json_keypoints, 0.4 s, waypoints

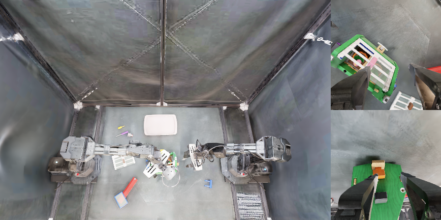R 12 -140 76, -15 41 -90, -98 -18 8, 35. L -51 9 194, -23 -20 -95, -75 66 5, 61. Camera -208 8 1243, 44 -2 -90, 0 -100 3
{"right": {"points": [30.3, -189.1, 183.5, 38.9, -134.8, 73.4, -14.7, -144.6, 78.0]}, "left": {"points": [-22.8, 32.1, 308.2, -81.3, 35.7, 195.9, -20.5, -18.3, 192.0]}}

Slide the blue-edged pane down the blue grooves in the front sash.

{"right": {"points": [18.2, -227.7, 212.4, 11.5, -200.1, 92.6, -36.1, -226.3, 101.9]}, "left": {"points": [-150.2, 129.9, 272.8, -190.4, 156.9, 155.7, -137.0, 95.1, 151.7]}}
